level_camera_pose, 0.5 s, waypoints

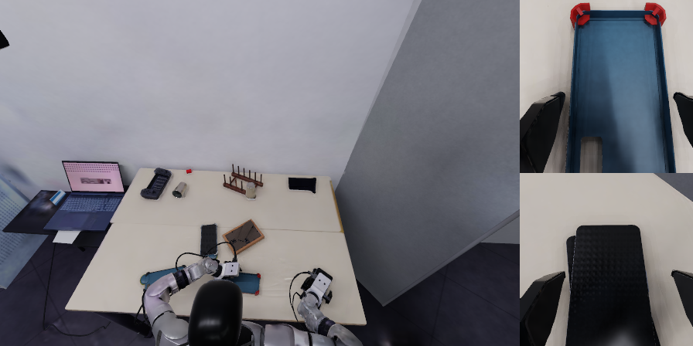R 271 978 324, 51 59 63, 78 -1 -63, 81. L -71 1006 351, 70 71 -6, -9 0 -100, 82. Camera 1036, 2 71 70, 100 -2 0
R568745331551559563578499437081 L482751338570571494491500400082

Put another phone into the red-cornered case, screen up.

R568746333551558563578500437083 L459740338588547491490499401083
